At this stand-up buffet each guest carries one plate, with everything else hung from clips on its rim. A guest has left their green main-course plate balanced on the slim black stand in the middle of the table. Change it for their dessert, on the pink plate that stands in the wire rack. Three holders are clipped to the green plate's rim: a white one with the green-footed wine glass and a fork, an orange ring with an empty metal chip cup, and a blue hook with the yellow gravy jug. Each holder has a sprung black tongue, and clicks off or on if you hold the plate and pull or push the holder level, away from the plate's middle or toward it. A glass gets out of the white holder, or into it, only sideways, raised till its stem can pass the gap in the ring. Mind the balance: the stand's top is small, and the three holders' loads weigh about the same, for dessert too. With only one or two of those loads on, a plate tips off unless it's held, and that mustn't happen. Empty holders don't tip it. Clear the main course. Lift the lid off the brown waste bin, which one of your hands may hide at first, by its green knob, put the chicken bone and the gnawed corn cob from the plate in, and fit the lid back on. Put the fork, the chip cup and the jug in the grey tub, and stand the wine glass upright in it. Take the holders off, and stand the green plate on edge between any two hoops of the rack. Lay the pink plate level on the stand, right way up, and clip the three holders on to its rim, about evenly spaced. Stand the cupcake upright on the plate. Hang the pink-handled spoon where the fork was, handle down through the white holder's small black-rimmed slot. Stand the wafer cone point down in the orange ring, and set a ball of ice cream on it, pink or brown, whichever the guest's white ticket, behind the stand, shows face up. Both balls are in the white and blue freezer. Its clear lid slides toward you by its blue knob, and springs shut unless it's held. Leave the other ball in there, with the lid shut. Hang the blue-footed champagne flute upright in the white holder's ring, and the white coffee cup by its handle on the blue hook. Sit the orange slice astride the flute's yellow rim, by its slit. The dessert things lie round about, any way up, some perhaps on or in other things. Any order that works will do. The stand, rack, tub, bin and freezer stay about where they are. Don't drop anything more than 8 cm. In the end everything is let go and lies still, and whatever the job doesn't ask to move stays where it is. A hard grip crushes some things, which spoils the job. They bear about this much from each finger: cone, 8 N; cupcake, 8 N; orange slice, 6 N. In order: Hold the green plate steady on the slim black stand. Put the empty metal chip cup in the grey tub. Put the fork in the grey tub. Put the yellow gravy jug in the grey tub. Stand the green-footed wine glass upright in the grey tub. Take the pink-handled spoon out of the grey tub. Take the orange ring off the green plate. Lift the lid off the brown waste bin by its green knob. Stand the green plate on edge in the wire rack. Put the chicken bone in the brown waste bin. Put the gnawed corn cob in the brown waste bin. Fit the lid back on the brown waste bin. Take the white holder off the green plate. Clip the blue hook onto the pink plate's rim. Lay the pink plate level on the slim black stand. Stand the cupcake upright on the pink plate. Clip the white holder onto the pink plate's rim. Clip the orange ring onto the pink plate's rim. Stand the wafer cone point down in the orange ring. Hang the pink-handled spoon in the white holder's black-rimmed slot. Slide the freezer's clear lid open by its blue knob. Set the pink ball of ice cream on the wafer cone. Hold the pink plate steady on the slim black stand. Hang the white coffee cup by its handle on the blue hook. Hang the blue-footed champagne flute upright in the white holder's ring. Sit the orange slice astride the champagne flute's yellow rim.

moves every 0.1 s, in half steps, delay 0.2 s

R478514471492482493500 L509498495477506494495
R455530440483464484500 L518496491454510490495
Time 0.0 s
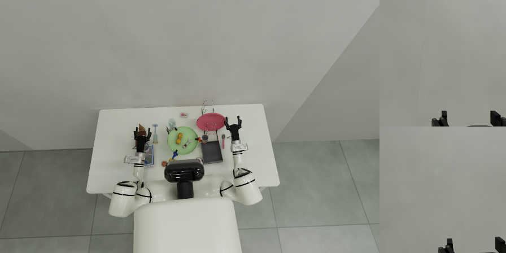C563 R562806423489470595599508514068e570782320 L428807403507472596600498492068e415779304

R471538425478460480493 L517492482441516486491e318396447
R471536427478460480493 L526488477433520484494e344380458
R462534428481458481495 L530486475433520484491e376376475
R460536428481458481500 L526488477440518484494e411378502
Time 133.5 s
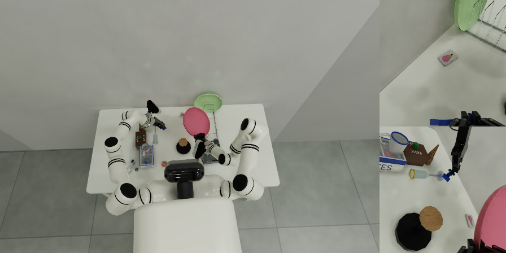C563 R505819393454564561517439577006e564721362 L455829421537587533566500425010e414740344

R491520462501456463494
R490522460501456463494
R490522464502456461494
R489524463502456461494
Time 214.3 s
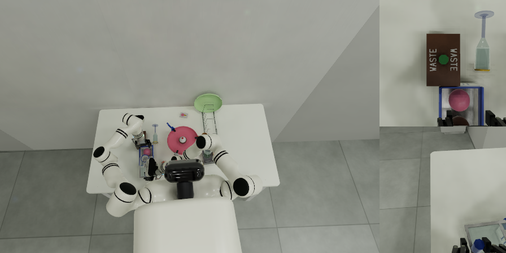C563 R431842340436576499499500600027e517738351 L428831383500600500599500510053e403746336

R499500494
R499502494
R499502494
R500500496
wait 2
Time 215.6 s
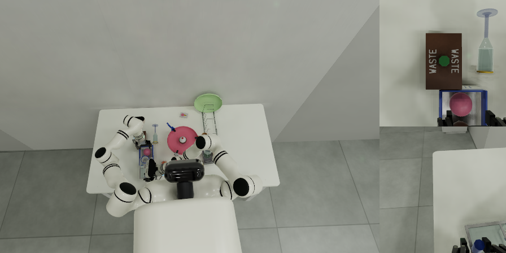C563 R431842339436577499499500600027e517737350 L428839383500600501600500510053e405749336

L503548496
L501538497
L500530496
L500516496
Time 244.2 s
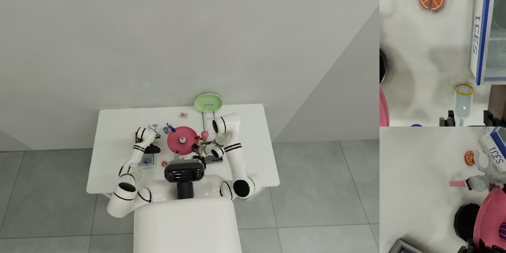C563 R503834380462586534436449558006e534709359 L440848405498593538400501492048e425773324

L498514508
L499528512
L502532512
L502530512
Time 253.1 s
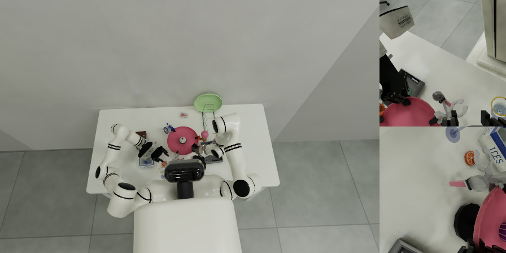C563 R503834380462586534436449558006e534709359 L464812360550586488424536446038e404761325

L530498527524548533500
L532504522522548533500
L533506519520548534500
L533510514520548534500
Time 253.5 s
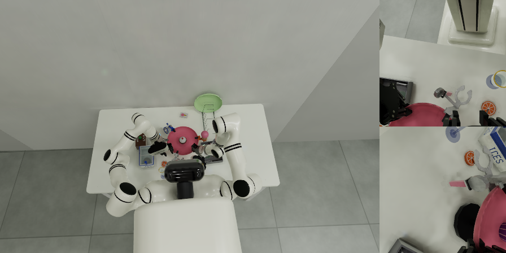C563 R503834380462586534436449558006e534709359 L470813366524597491404522481035e416753339

L534512514520548534500
L535514511519548535500
L536516508519546535500
L522510502511526521500
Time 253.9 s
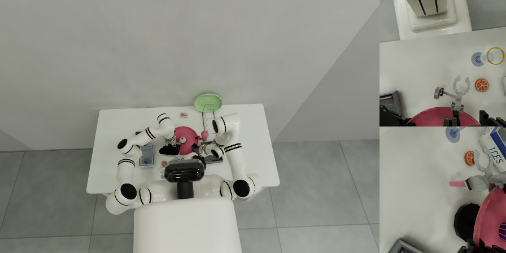C563 R503834380462586534436449558006e534709359 L477815369498600501401497517035e431747346

L509502500504508507500
hold
hold
hold
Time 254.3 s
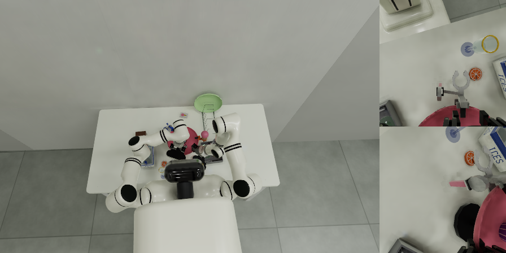C563 R503834380462586534436449558006e534709359 L480816369489599507405488527035e443743348

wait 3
L500508496478496509500
L500516491457492518500
L508508494473492510500
L509500495494496501500
L503514496
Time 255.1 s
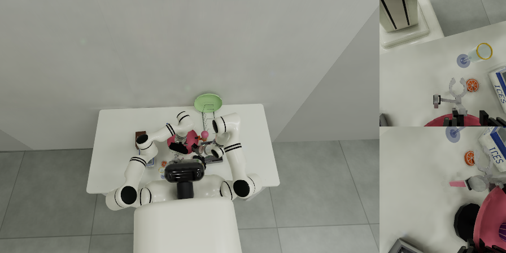C563 R503834380462586534436449558006e534709359 L479818368481597488405484527035e451740348

L498528496
L494534494
L495532496
L498526496
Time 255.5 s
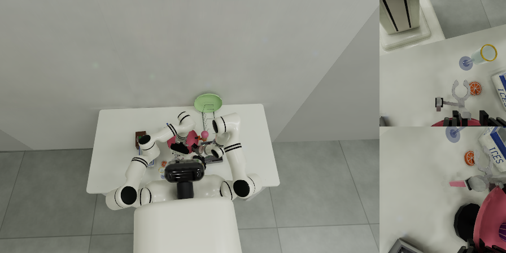C563 R503834380462586534436449558006e534709359 L478823368481597488405485527035e452741347

L498522496
L496514497
L500506500e499492503
L503502501500500500465e500490504
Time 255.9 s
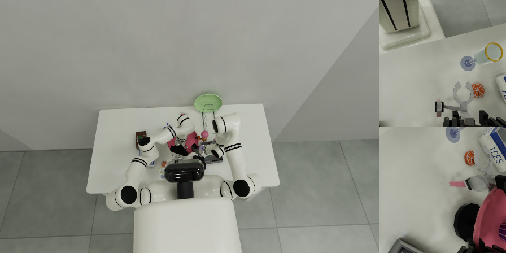C563 R503834380462586534436449558006e534709359 L477827367481597488405485527035e452743346

L502498504500500500465
L501500502500500500480
L503500501500500500490
L503500501499500498490
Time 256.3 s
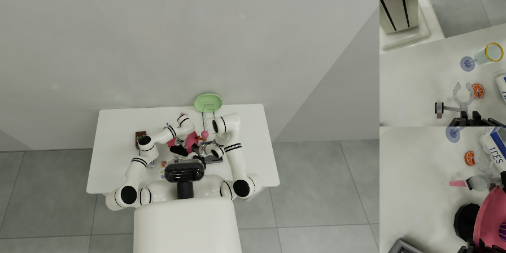C563 R503834380462586534436449558006e534709359 L477827367480597488405484527011e451742347

L502500499499500498490
hold
hold
hold
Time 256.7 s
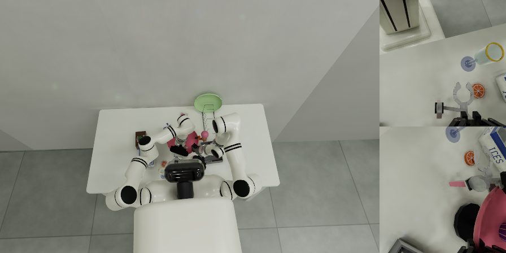C563 R503834380462586534436449558006e534709359 L478827367481597488405485527011e450743347

hold
L499502503494508485490
L498504505490518469490
L497502506493510479490
L498500508
L505500504
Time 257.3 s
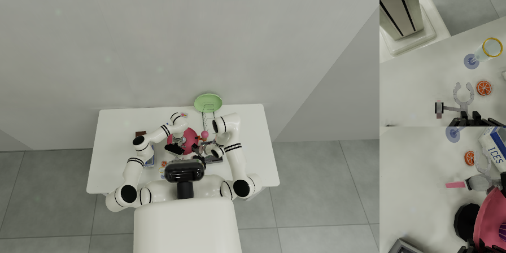C563 R503834380462586534436449558006e534709359 L477828368493598484406499535011e445744347

L504500503
L504500503
L502500504
L502502504
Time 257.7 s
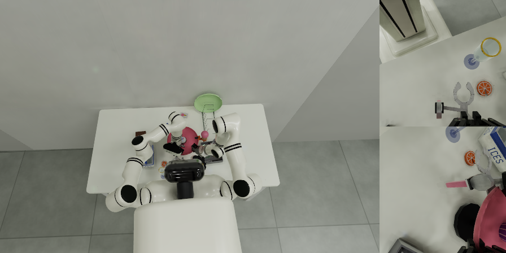C563 R503834380462586534436449558006e534709359 L477827368493598483406499535011e444744348

L502502504
L502500504
L502500504
L502500504
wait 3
L502500504502500499514
L502500504502500499510
L500500500500500500507
L496500493
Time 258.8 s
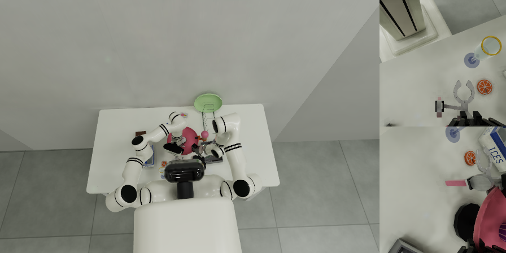C563 R503834380462586534436449558006e534709359 L478828369494599485406499535021e444744348

L497500495
hold
L500480500
L503460505
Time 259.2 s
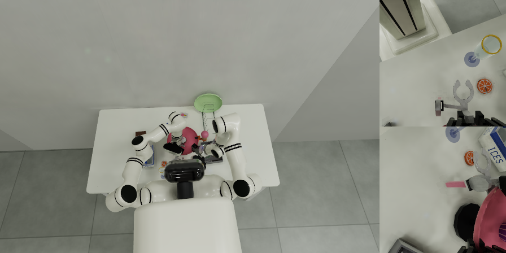C563 R503834380462586534436449558006e534709359 L478828368493599484406499535021e444743348

L503452510
L499456507
L496470500498498501500
L493482495
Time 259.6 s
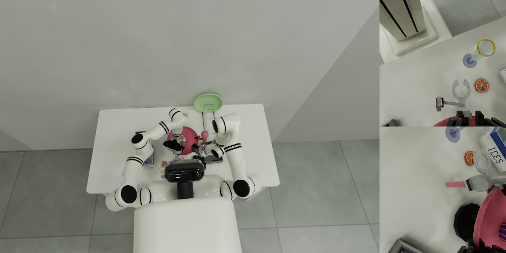C563 R503834380462586534436449558006e534709359 L478819369493598484406499535021e444740349

L485492488496498502500
L479498482494498501500
L452504457488494502516
L430508435484492504516
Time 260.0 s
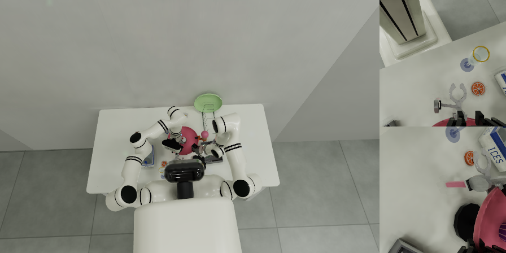C563 R503834380462586534436449558006e534709359 L475817367492598481406499534021e440740349

L418510426480492506521
L420510425480492506513
L452506456488494504507
L482502487
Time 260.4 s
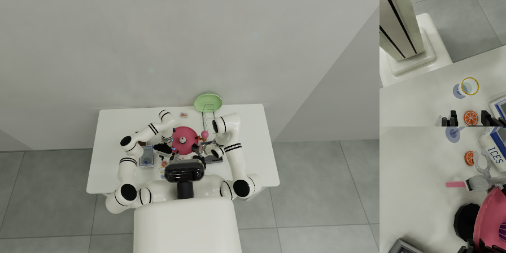C563 R503834380462586534436449558006e534709359 L461818352491594469404500529046e430744347

hold
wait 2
L498526492
L495552482
L495560478
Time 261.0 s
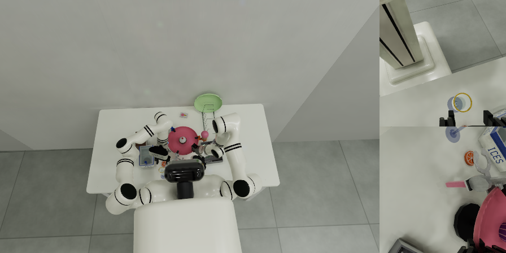C563 R503834380462586534436449558006e534709359 L458820350490594467404500528047e426748345

L496556480
L498550483
L497544486
L498534488
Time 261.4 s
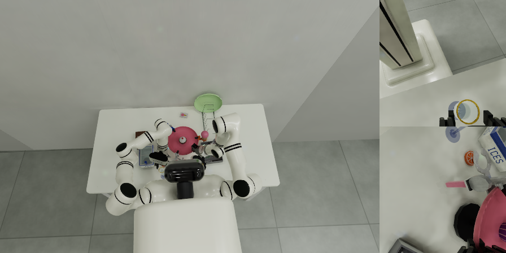C563 R503834380462586534436449558006e534709359 L457832346490594467404500528047e424753342

L498528488
L499516494
L500506500
L501502502500500500460
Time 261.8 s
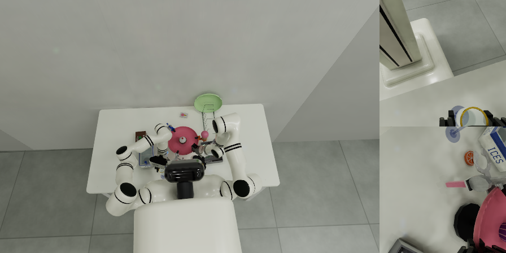C563 R503834380462586534436449558006e534709359 L457837344490594467404500528047e424757340

L500502500500500500460
L501502502500500500467
L501502502500500500467
L501502502502500499467
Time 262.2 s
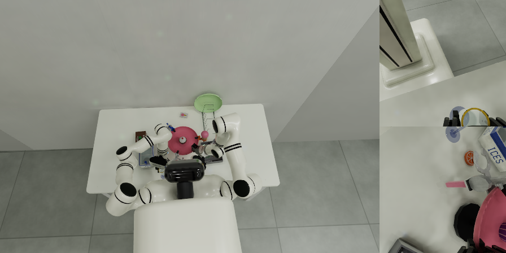C563 R503834380462586534436449558006e534709359 L457837344490594466404500528034e424757340

hold
hold
hold
hold
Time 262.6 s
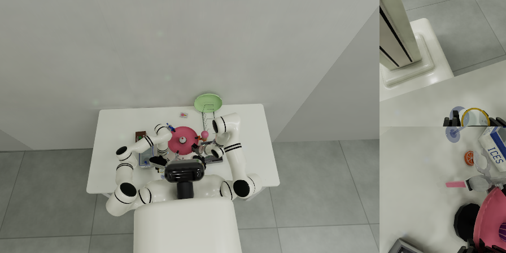C563 R503834380462586534436449558006e534709359 L457837344491594467404500528034e424757340

L501480502
L501458502
L503450505502496499490
L505454509504494498490
L512432519509482495490
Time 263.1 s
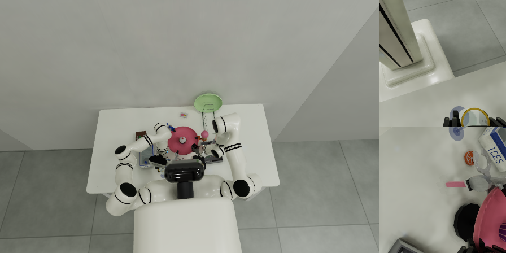C563 R503834380462586534436449558006e534709359 L457831345492594467403500526034e422754341

L521408527514470493490
L525410530522472499490
L525420525526476507490e500442525
L550442530520486503490e525440530
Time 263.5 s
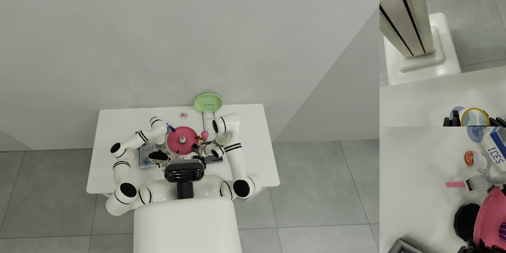C563 R503834380462586534436449558006e534709359 L461815349499597476400500507034e421748344

L570460542516490501490
L550480526509494500490
L517494507
hold
